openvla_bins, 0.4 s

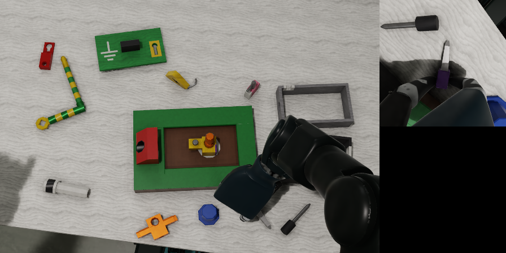R 124 154 990, 12 34 93, -74 66 -14, 15, tips -7 75 199, 0 109 196, -12 80 139, -35 88 135, -57 99 133. L -338 74 803, 31 20 93, 29 -95 11, 49, tips -17 71 179, -7 172 173, 5 111 123, 28 117 119, 51 127 115. Camera 1006, 0 -33 -94

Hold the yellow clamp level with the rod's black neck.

128 120 107 130 128 131 0 128 128 128 128 128 128 128 128 128 128 128 128 128 128 128 154 119 129 121 162 111 164 128 126 127 128 130 128 128 128 128 128 128 128 128 128 128
